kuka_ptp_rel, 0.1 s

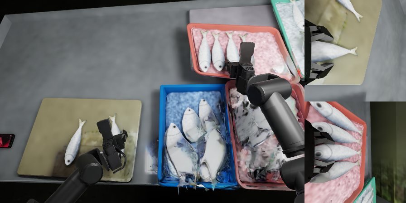R joints -56 -27 43 -63 -64 37 -27, 727 -248 151, 82 -1 -57, -2 -100 -1, 52. L joints 2 52 -23 -119 86 24 64, 416 297 34, 61 20 -77, 32 -95 0, 68. Camera 149 6 959, 43 12 -90, 5 -99 -11

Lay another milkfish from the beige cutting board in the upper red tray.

R: PTP_REL {A1 -0.05, A2 0.10, A3 0.04, A4 0.01, A5 0.20, A6 0.07, A7 -0.13}
R: GRIP(64.1)
L: GRIP(47.5)
